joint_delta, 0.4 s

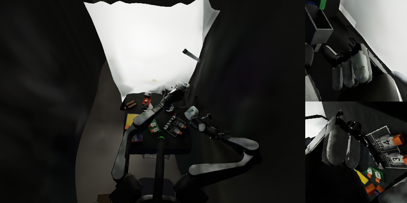R joints -35 -39 45 -127 -17 44, 424 -270 91, 0 1 -100, -92 -40 0, 97, tips 26 133 65, 32 7 74, 20 72 4, 37 72 -9, 51 70 -22. L joints -1 -129 129 40 27 24, 586 -179 174, -19 -36 -91, 88 -47 0, 19, tips 28 -95 80, 26 -49 82, 14 -73 20, 29 -74 7, 44 -78 -6. Camera -118 18 1182, 54 2 -84, 1 -100 -1

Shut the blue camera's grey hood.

L513499502511485483506t500500500i500500500
